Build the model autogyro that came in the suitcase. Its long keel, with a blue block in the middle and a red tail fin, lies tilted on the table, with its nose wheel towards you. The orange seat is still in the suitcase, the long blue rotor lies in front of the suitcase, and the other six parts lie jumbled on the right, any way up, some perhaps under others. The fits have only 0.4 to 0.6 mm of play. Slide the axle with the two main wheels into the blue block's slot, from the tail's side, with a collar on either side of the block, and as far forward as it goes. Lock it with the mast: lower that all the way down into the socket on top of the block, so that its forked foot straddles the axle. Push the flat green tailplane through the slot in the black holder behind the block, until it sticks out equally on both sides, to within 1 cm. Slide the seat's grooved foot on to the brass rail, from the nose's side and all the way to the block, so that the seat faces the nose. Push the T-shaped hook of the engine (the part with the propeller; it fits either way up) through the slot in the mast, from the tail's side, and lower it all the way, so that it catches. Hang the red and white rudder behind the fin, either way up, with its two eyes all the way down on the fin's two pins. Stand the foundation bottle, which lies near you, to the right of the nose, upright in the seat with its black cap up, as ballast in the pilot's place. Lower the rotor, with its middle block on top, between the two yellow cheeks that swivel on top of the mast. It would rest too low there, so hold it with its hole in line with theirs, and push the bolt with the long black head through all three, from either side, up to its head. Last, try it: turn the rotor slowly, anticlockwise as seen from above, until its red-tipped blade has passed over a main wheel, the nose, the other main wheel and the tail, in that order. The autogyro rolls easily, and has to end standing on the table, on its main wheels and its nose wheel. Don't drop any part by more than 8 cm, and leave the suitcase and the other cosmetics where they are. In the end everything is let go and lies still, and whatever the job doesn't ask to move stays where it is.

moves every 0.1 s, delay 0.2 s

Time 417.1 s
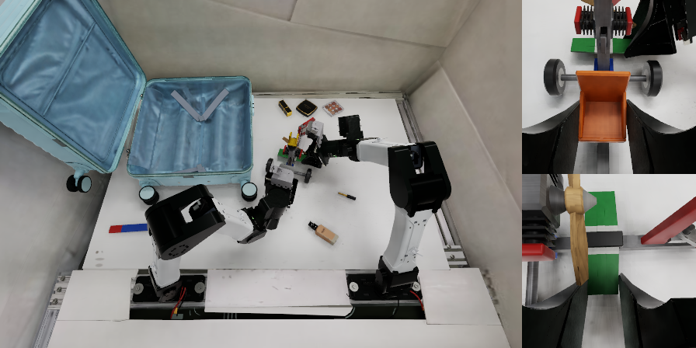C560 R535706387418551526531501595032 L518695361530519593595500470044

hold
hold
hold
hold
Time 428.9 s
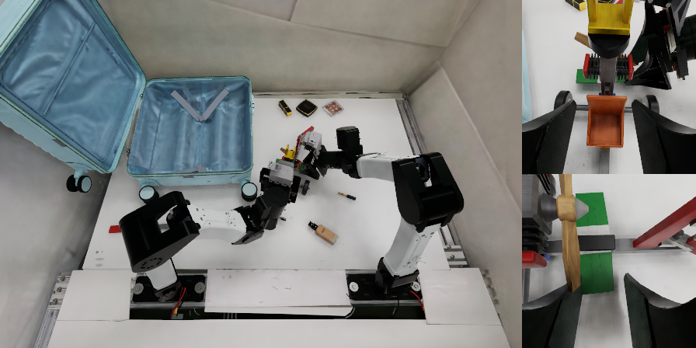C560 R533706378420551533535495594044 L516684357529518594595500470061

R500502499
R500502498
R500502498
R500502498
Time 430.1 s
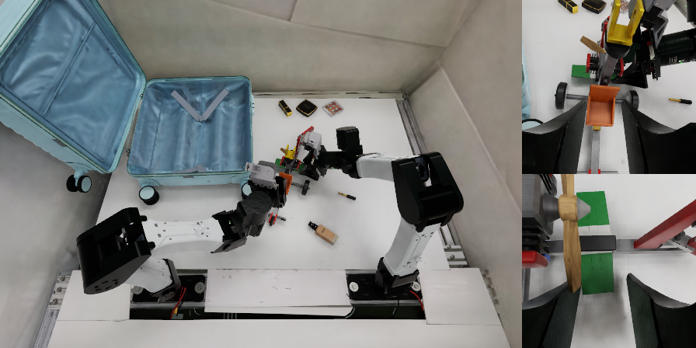C560 R533706378420551532534495594049 L509672347537516592592477467038

R525483490500503499500 L470505479486499492500
R528474484500505499500 L468507484486497491500
R526473475499506499500 L467512487486496492500
R525477471497507498500 L466516489486495494500
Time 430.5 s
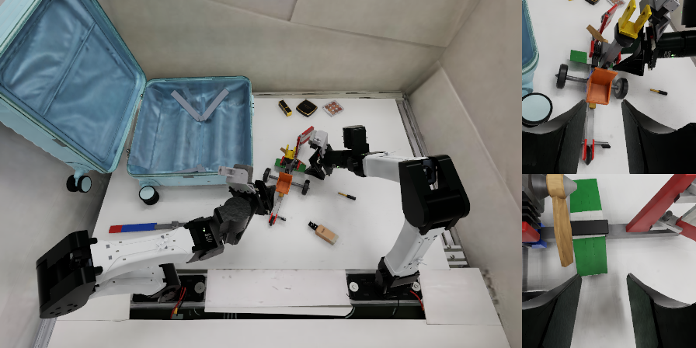C560 R539703378422552535538495592049 L502669340540519589587462469038

R526479467497510497500 L463513490486493492500
R528482466496513496500 L465512491486493491500
R530486465494516495500 L465516491486493492500
R532489463493519495500 L464519490485492492500
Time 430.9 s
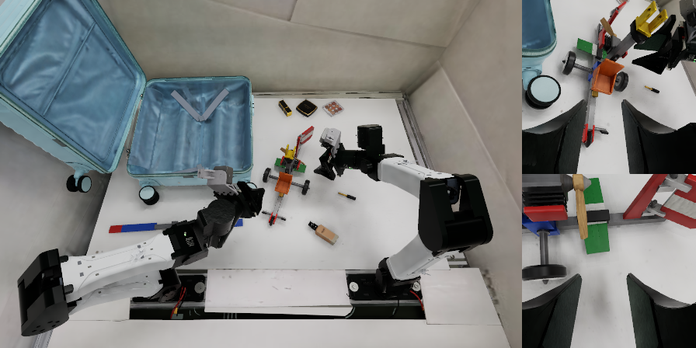C560 R545694371424552540543494590049 L494669337539524589583449477038

R533492462492521496500 L465520488485492492500
R531498462491521496500 L467521488486492493500
R529503459490522496500 L465524487485491492500
R527507457489522495500 L463526486484490491500
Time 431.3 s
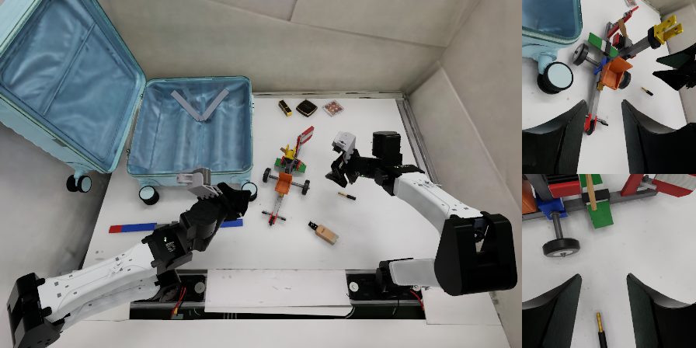C560 R555686361434555551557493582049 L483670334536528589575435490038

R522511463490519496500 L469525487486491493500
R516515461487517495500 L470527488484490494500
R511519460484515494500 L471530488482489495500
R502525453479511491500 L469534491479487497500
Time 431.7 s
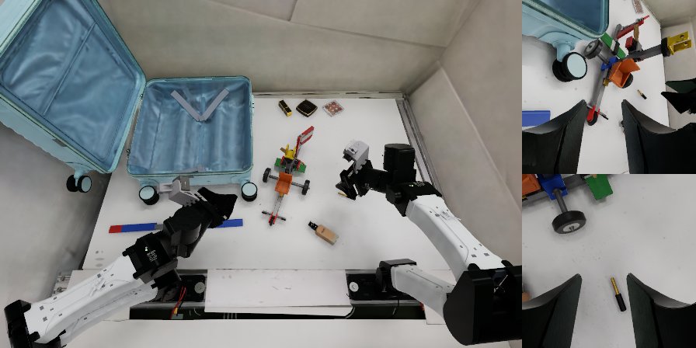C560 R560684351444559558569494573049 L475672331533532589566425503038

R495525449476507489500 L468533492478485498500
R494525447474504486500 L472532494477484502500
R497520448474503484500 L476528496476484504500
R501511453478503481500 L478521498476484505500
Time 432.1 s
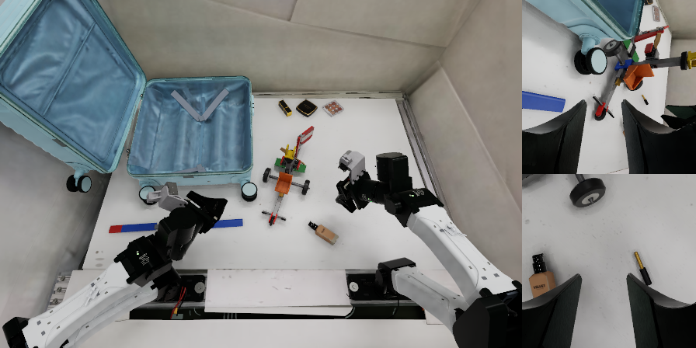C560 R557689337451574546570502572049 L467681330523546586560424525038

R505508454479502479500 L477514500478482504500
R507507460480501477500 L476510499479482503500
R508507467481501475500 L477510497480482503500
R505508478483500475500 L477509496480481503500
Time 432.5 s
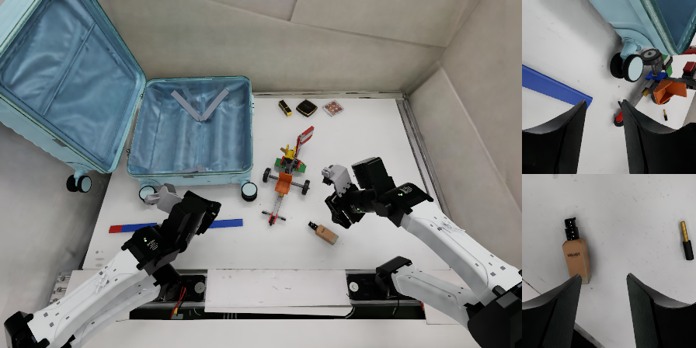C560 R554691324462588527566505575049 L462688330508566575558436550038

R502509485484499475500 L477509495480481503500
R498510492485498475500 L476509494480481503500
R495511496486498474500 L475508493480480504500
R492513497488497474500 L476506491481480504500
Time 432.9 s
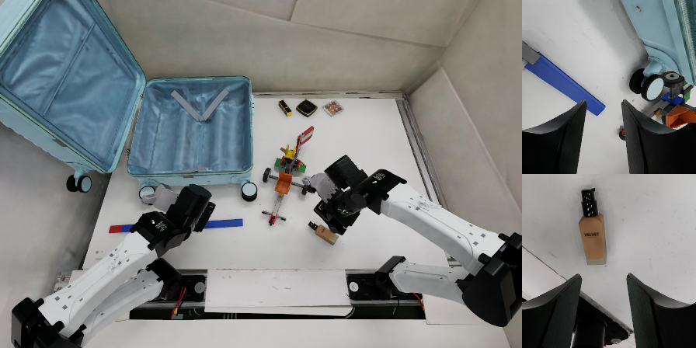C560 R551693319482598508562505578049 L457692331494580560548450572038

R492514496489496474500 L477505491481480504500
R499509495493498480500 L476505489481479504500
R506503496497500486500 L475504488480479505500
R512498496500502491500 L476503487480479505500
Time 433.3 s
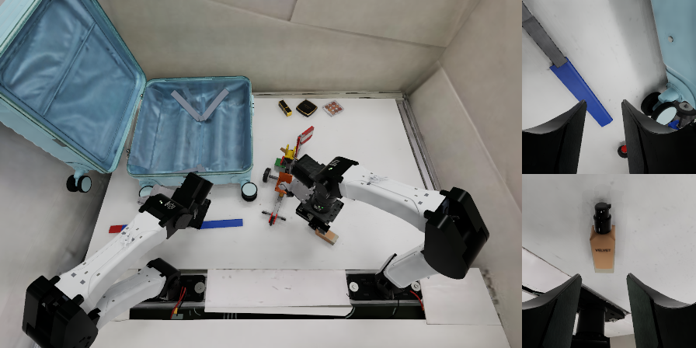C560 R544699320502600494557504582049 L451695331482588543534464587038

R512495497501502494500 L477502486481479505500
R510496498502502495500 L482500486486485504500
R509496498502502495500 L482499484486486505500
R508497498502501496500 L483498484486487505500
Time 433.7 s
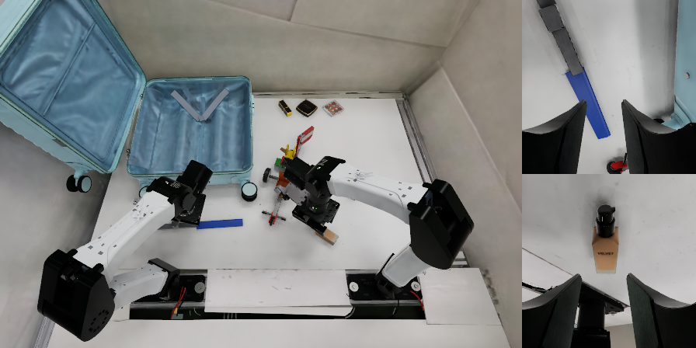C560 R545699319505600493558503582049 L447698330474593525516479596038

R505497498501501497500 L482497486486486505500
R503498498 L482497486485486505500
R501498499 L482496484485486505500
L483496484485486505500
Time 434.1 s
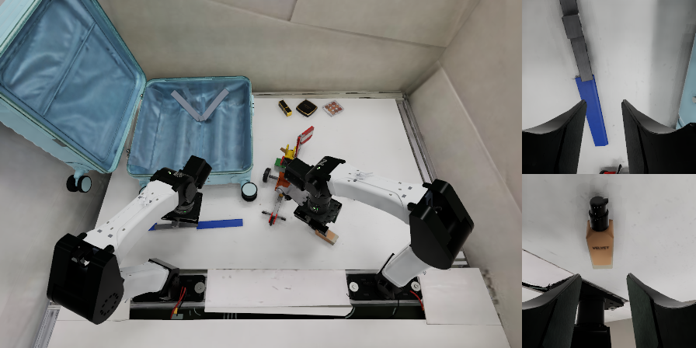C560 R547698319510599494559500581049 L444699329470595513505488599038

L485495484487489505500
L488494484490492504500
L490492485492496504500
L491492486493497504500
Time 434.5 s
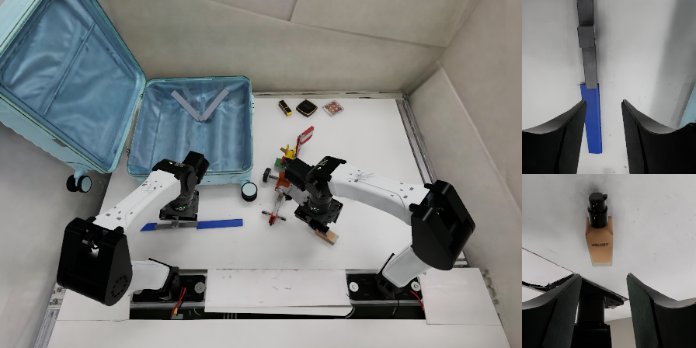C560 R547698319510599494559499581049 L442700329468595502494496600038

L492492487494498504500
L492492487494498504500
L492493487494499503500
L492495488495500503500
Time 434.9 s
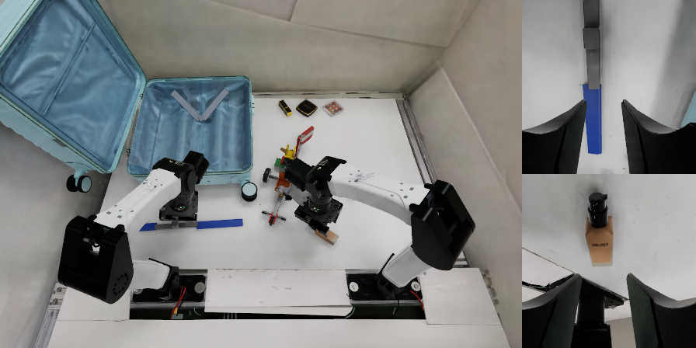C560 R547698319510599494559499581049 L442699328468595500492497600038

L493497490495500503500
L496498493497501502500
L497499496
L498500499
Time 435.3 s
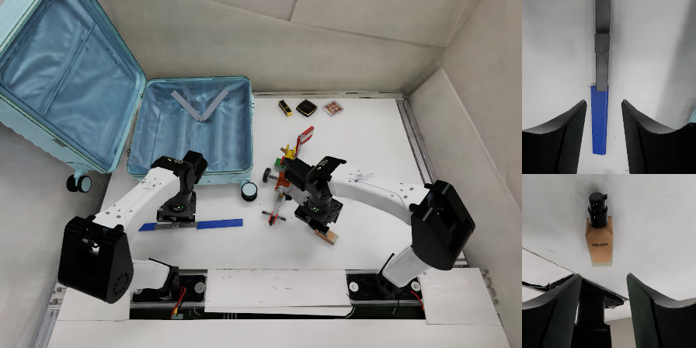C560 R547698319510599494559499581049 L441698325466594495491502600038

hold
hold
hold
hold
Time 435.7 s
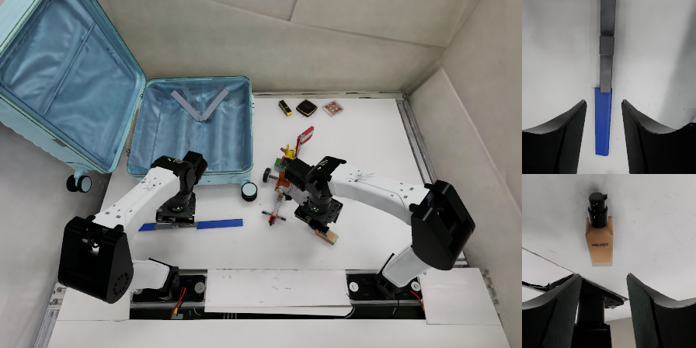C560 R547698319510599494559499581049 L440698325466594495491502600038

hold
hold
R498512500501500501500 L499511501
R497521500 L497520501501501500500
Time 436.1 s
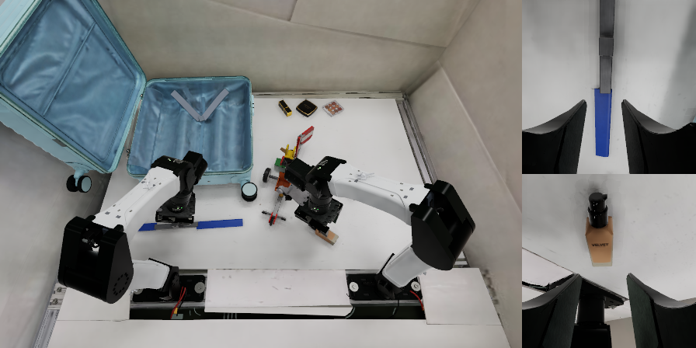C560 R547698319510599494559499581049 L440698325465594495492502600038

R497526500501501502500 L497525501
R499528499 L497526502
R500527499 L498523505
R500525499 L498521505
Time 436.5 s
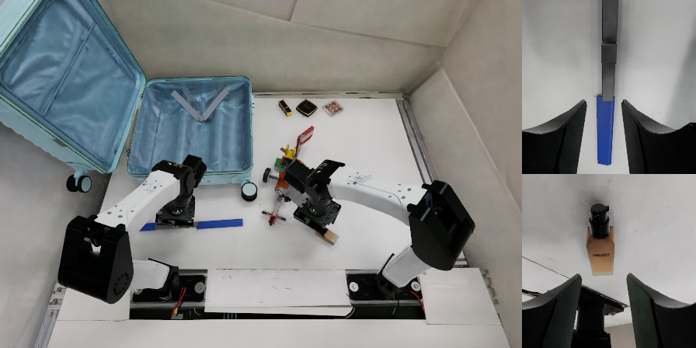C560 R547701319508600496559499581049 L439702324465594495492503600038

R501523498 L498520503
R501518498 L499516502
R502517497 L499515502
R502517496 L499515501
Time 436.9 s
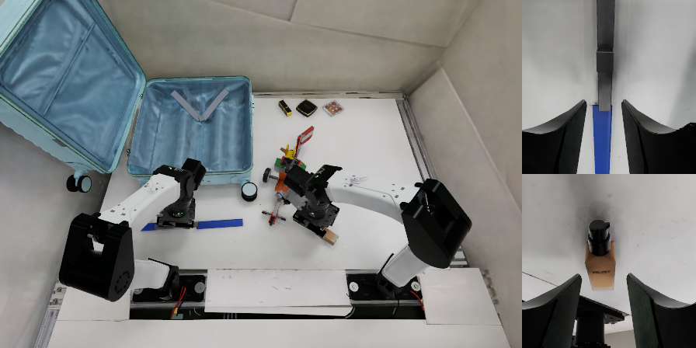C560 R546706319507600497559499581049 L438706325465594497493501600038

R504518495497501499500 L498516500
R504518495497501498500 L498517499
R504515495497501498500 L499514500
R503512495497501499500 L499511500
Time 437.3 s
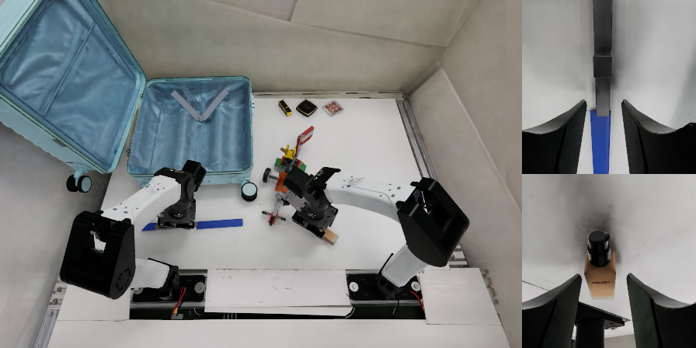C560 R546709320507600497559499581049 L438709325465594497493501600038

R504510495497501499500 L499508500
R504509494497501498500 L499507499
R505509494497501498500 L499507498
R505509494497501498500 L499507498
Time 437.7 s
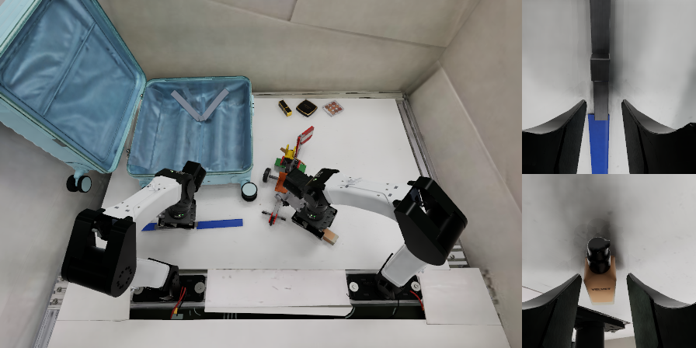C560 R546710320506600497559499581049 L438710326466594497493500600038

R504508495497501498500 L499506498
R502505497 L500504499
hold
hold
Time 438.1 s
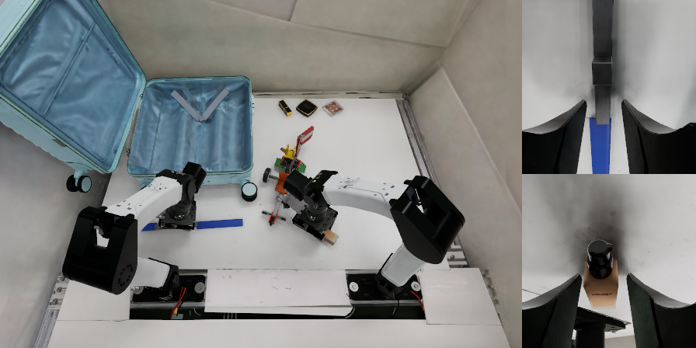C560 R547712319508600495559499581049 L438711325465594496493501600038

hold
hold
hold
R501499500500500500460 L500500499501500500462
R501499500500500500460 L500500499501500500462
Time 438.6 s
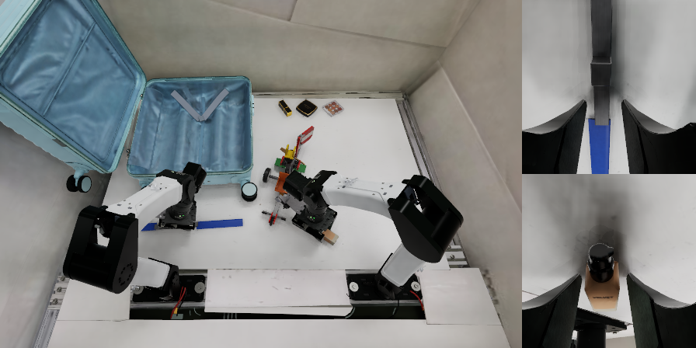C560 R546712319508600495559500581049 L438711325465594496493501600038

R501499500500500500461 L500500499501500500476
R501499500500500500473 L500500500501500500485
R500499500500500500473 L500500500501500500485
R500499500500500500473 L500500500501500500485
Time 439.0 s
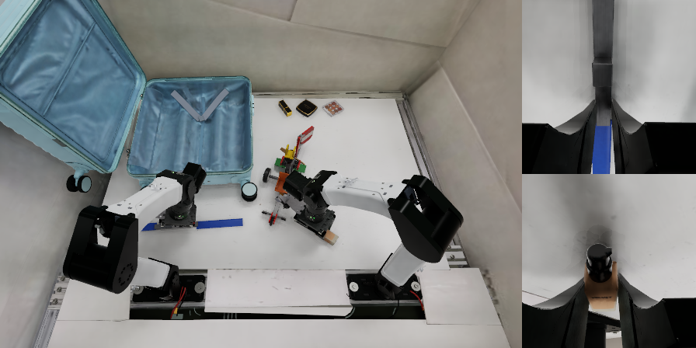C560 R546712319508600495559500581028 L438712325465594496493501600016

hold
hold
hold
hold
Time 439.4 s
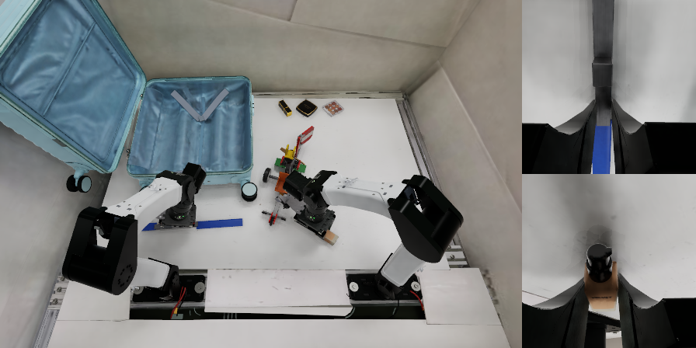C560 R546712319508600495559500581028 L438712325465594497493501600016

R500495500 L500493500
R500490500 L500486500
R500482500 L500473500
R499473500 L500461500
R497463502 L500448502
R496455503502500502490 L500443502
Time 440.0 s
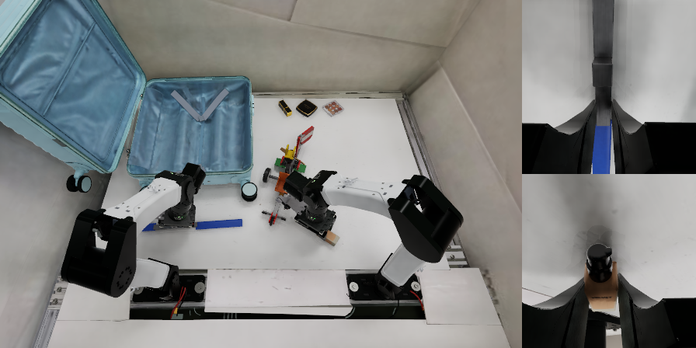C560 R547711318510599493559500581028 L437708325465594497493501600016

R498464502 L499457497
R500476500 L498473493496500501490
R502487498 L498486491496500501490
R501492499 L498490495497500501490
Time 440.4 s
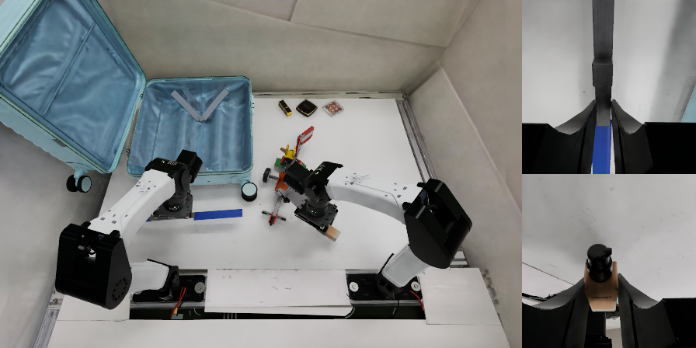C560 R546702319507600495559500581028 L438697327466594499493498600016

R499492501 L500490499
R498492502 L500490501
R498493503 L501491502
R497494503 L500494501
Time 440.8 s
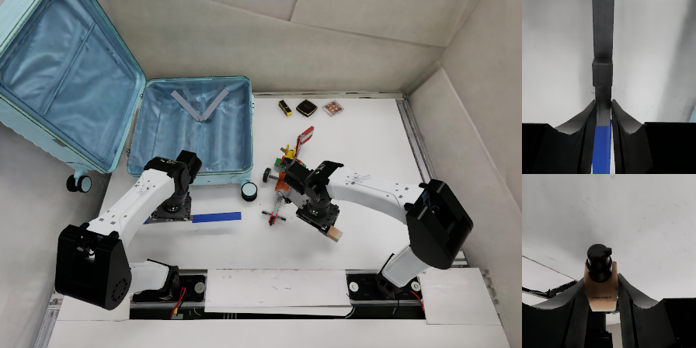C560 R547701318509599493559500581028 L438696325465594497493501600016

R498496502 L500498500
R499498501
hold
hold
